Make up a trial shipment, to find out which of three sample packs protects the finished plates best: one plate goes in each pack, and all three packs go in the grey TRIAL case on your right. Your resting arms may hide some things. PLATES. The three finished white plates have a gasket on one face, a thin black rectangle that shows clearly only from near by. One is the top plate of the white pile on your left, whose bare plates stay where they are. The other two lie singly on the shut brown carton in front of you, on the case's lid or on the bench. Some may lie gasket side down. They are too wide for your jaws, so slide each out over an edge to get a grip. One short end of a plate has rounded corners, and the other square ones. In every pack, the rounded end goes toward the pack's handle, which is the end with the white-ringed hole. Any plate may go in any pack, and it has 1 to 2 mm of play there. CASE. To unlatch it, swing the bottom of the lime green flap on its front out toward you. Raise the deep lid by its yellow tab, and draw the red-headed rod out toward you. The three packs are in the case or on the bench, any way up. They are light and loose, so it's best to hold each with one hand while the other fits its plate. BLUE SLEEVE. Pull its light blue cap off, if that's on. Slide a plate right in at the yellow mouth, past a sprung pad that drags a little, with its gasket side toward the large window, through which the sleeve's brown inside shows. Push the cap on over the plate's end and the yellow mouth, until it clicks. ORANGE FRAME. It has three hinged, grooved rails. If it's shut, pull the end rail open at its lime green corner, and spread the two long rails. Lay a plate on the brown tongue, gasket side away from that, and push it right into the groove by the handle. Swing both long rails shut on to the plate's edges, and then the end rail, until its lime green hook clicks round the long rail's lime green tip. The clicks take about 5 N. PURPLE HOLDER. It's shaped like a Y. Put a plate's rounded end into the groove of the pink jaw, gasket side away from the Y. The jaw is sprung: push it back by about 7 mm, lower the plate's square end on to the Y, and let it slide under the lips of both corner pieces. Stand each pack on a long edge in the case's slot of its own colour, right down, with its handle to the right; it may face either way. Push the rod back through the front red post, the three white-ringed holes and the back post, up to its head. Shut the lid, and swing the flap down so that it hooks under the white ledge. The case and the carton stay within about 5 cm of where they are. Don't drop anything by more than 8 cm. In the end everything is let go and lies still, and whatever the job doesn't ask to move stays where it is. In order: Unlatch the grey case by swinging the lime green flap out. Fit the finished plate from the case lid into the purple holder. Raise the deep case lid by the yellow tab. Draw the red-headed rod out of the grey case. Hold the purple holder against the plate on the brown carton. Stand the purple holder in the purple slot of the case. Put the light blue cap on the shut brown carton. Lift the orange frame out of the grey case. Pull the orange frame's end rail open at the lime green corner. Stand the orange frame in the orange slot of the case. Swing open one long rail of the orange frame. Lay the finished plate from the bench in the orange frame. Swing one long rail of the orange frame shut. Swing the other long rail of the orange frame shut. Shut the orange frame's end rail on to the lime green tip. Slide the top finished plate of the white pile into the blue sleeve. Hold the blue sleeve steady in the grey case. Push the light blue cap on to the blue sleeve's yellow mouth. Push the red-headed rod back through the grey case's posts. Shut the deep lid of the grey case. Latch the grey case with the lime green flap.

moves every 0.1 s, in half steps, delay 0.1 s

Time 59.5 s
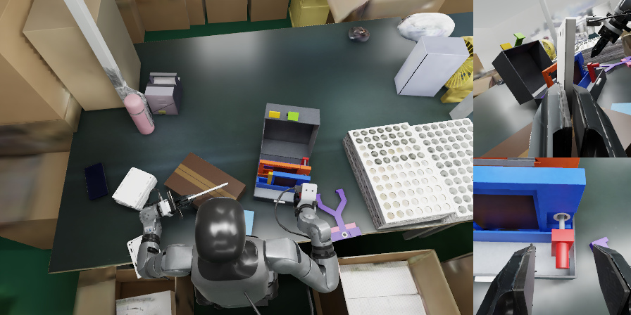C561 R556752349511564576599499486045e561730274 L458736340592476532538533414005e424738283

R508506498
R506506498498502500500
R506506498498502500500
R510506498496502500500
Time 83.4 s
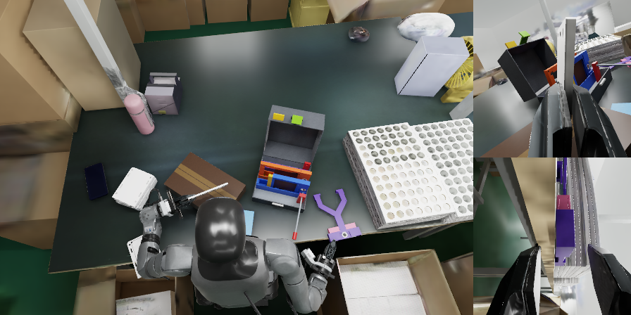C561 R586777312548502588501400501036e545735260 L458736340592476532538533414005e424738283

R514498511
R512498509502504500464
R508498506502502500464
R508498502502502500478
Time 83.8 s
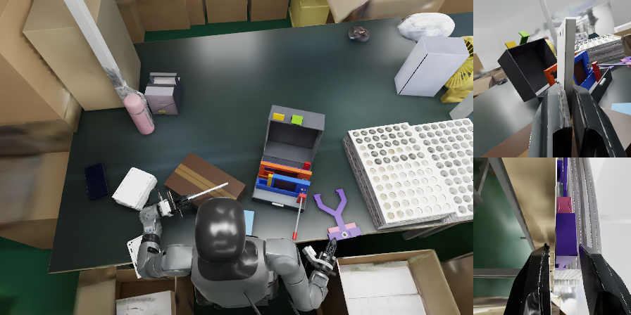C561 R587777314548501587501400501018e546736261 L458736340592476532538533414005e424738283

R504500500502502502487
R504500500502502502487
R504500498502502502487
R504500492
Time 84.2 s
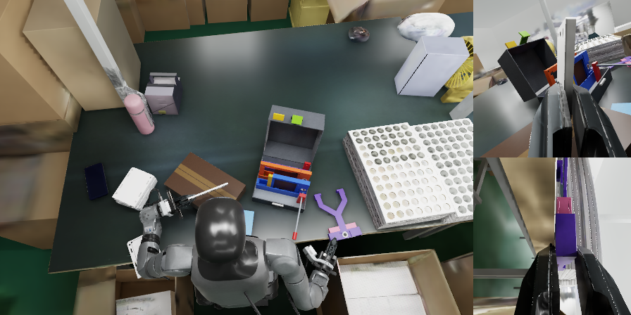C561 R588777314548501587500400501013e547736262 L458736340592476532538533414005e424738283

R505500486
R503500484
R503500482
R503500484
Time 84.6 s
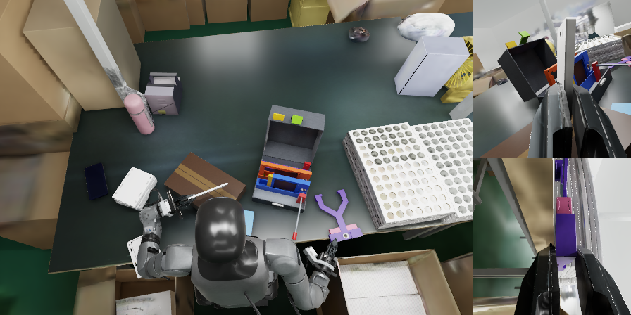C561 R588777313549500587501400500013e547736262 L458736340592476532538533414005e424738283

R503500486
R503500486
R503500484
R501500488
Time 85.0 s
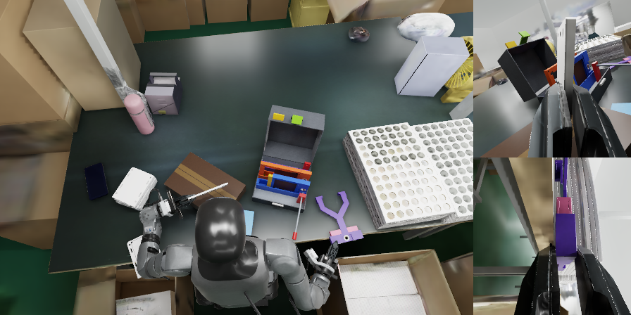C561 R589777311549500587501400500013e547735262 L458736340592476532538533414005e424738283

R500500492
R500500496498500500514
R500500496498500500511
R500500496500500500509
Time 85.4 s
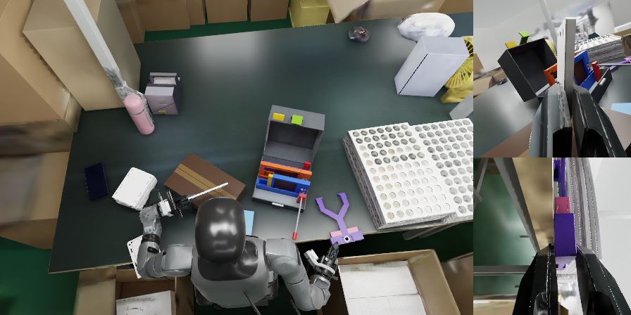C561 R589777310549501587501400500019e547735261 L458736340592476532538533414005e424738283

hold
hold
hold
hold
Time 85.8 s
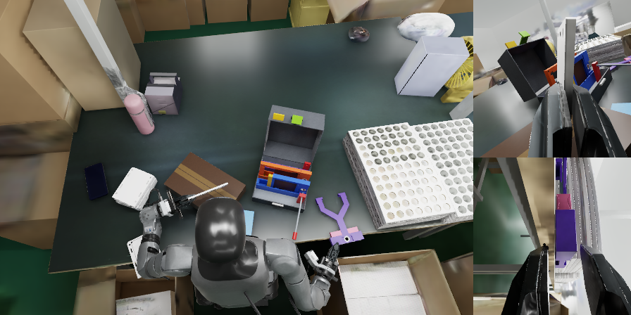C561 R589777309549501587501400500024e547735261 L458736340592476532538533414005e424738283

hold
R500498506
R502498510
R501500512
R504502510
R504500510
R506500508
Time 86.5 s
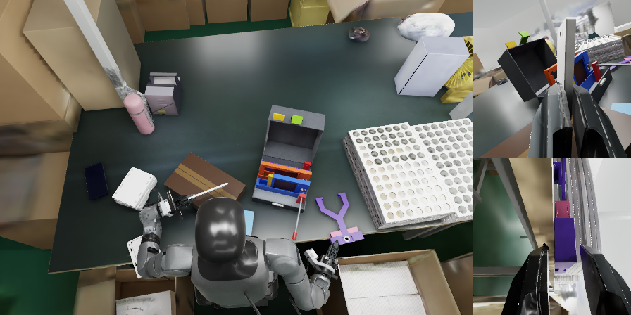C561 R589777311549501587502400500024e547735262 L458736340592476532538533414005e424738283

R504500506
R506500506
R506500506
R506500508
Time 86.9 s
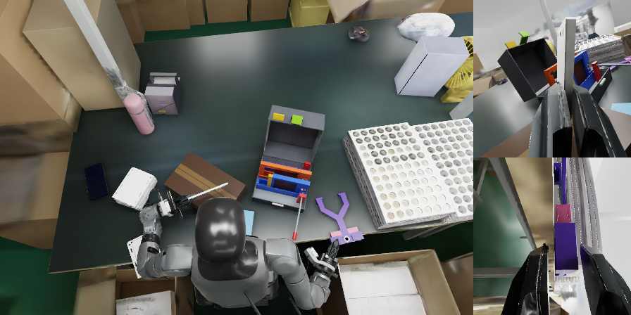C561 R589777312549501587502400500024e547736262 L458736340592476532538533414005e424738283

R504500506
R504500504
R504500502500502498476
R502500500500502498476
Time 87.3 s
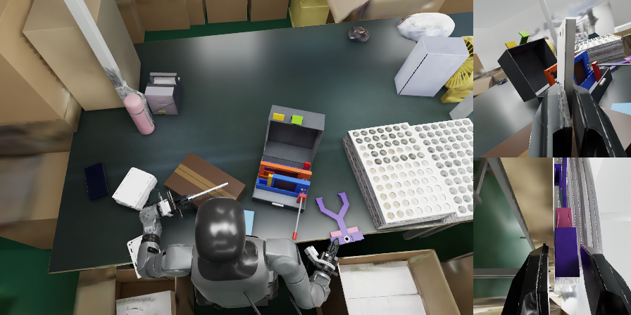C561 R589777314549501587501400500019e548736263 L458736340592476532538533414005e424738283

R502500498498502498487
R502500498498502500487
R502500498498500500487
hold
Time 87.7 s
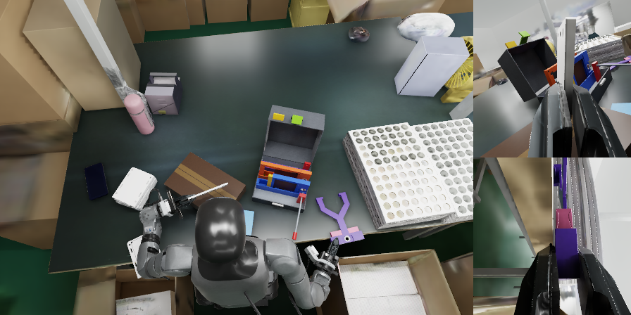C561 R589777314549501587501400500014e548736263 L458736340592476532538533414005e424738283

R500502496
hold
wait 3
R500486498
R500470496
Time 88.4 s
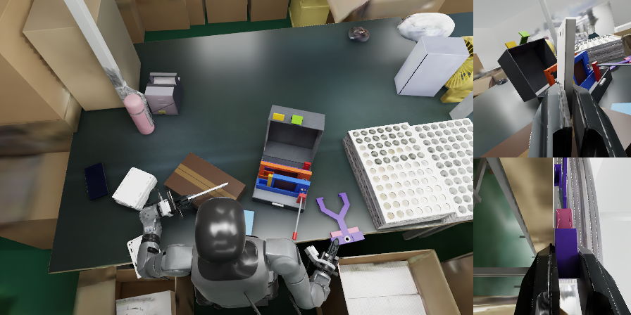C561 R589777313549501587501400501014e547735262 L458736340592476532538533414005e424738283

R500458498
R498452504
R501440522506502506490
R502432536505506512490
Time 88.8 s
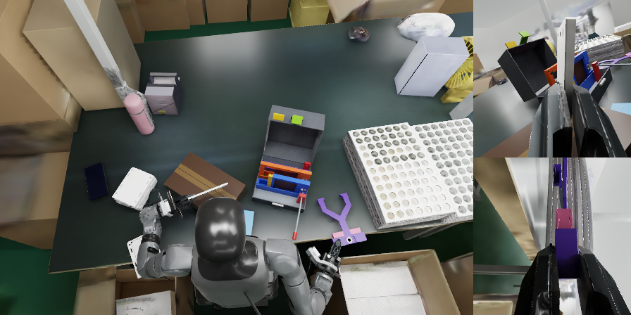C561 R590771312549504587501400503014e546731255 L458736340592476532538533414005e424738283

R503406558507508520490
R505388568507510524490
R505374574507508524490
R503374574507506524490
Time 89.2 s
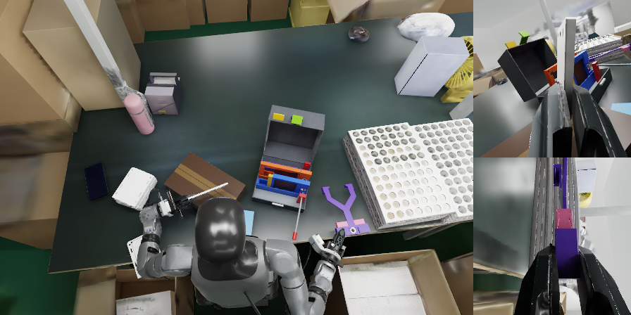C561 R590757320553510584513401504014e544726249 L458736340592476532538533414005e424738283

R501378568507504526490
R499380566507502524490
R497378566507500526490
R495376568507498526490
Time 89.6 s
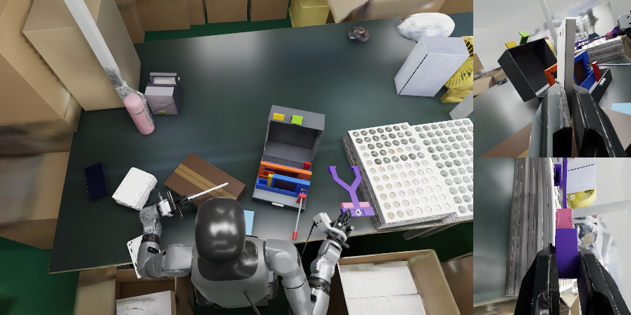C561 R591739331553518583530404502014e548725251 L458736340592476532538533414005e424738283

R493374566507496526490
R491376562507496526490
R489380558509492526490
R489386556509490526490
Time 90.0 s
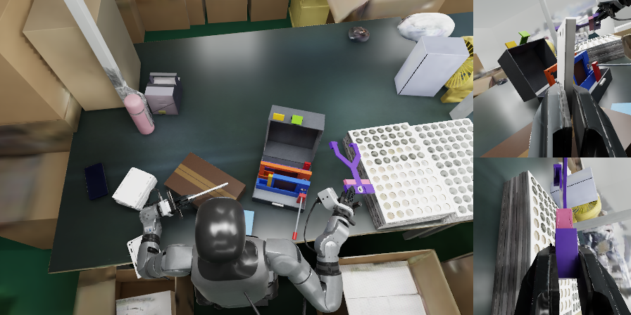C561 R589719345545524586545411502014e561723263 L458736340592476532538533414005e424738283

R483388557509484526490
R481390557509480526490
R476400555509472524490
R470408551509466522490
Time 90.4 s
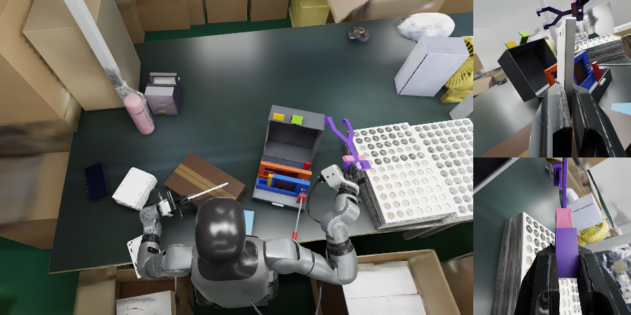C561 R584700357529527592557418506014e571715279 L458736340592476532538533414005e424738283

R462424544509462516490
R456430542509458512490
R461450530508464506490
R465464520508470504490
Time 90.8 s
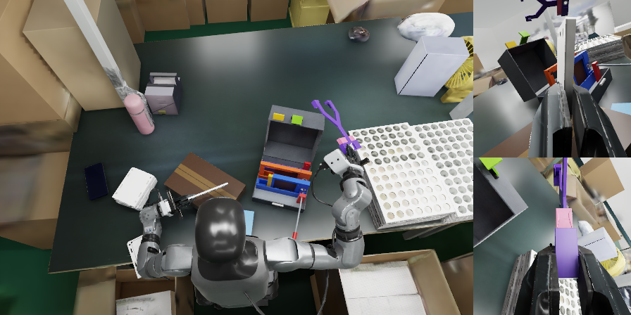C561 R577688365505526597563424517014e573708288 L458736340592476532538533414005e424738283

R467472515508474502490
R469468513508476500490
R469470511506476498490
R465474510506474498490
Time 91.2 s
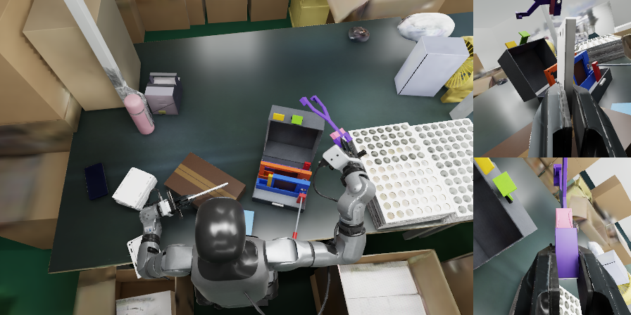C561 R572686368490525596561425526014e573707290 L458736340592476532538533414005e424738283

R463476510506472498490
R470476507506478498490
R470478505506478498490
R466480504506476498490
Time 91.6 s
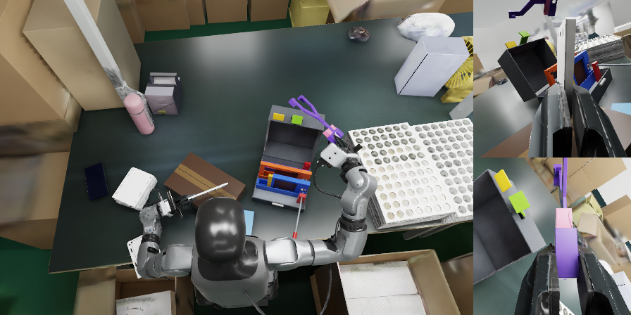C561 R567685370476526594557425535014e573705292 L458736340592476532538533414005e424738283

R462480504506472498490
R468482503506478496490
R468486501504478496490
R464486500504476496490
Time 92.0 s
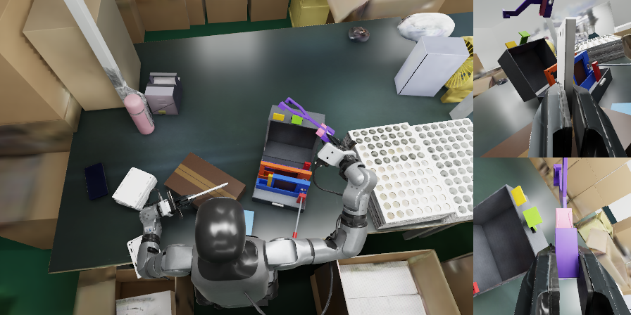C561 R562686371464527589551425543014e573704294 L458736340592476532538533414005e424738283

R462486500504474496490
R464486500504476496490
R466490498504478496490
R464490498504478496490e495500520
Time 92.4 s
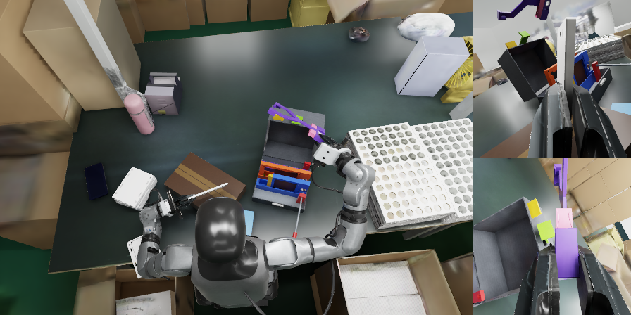C561 R556688372453529583543425551014e573703296 L458736340592476532538533414005e424738283

R464492498504476498490
R464494498502476498490
R478494499502486498490
R474492497502484498490
